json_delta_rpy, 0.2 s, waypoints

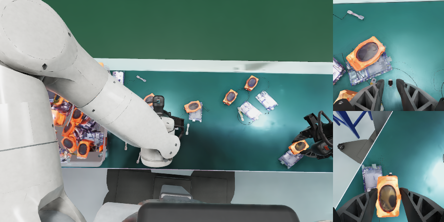R 192 -359 73, -13 26 -96, 87 50 1, 32. L 293 65 20, 47 0 -88, -1 -100 0, 18. Camera 115 40 757, 25 0 -97, 2 -100 0

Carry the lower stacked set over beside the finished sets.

{"right": {"position": {"x": 16.4, "y": 7.0, "z": -28.6}, "rotation": {"roll": -0.1, "pitch": 0.6, "yaw": -0.2}, "grip": 0.32}, "left": {"position": {"x": 1.2, "y": 1.0, "z": -0.2}, "rotation": {"roll": 0.1, "pitch": -0.1, "yaw": 0.0}, "grip": 0.23}}
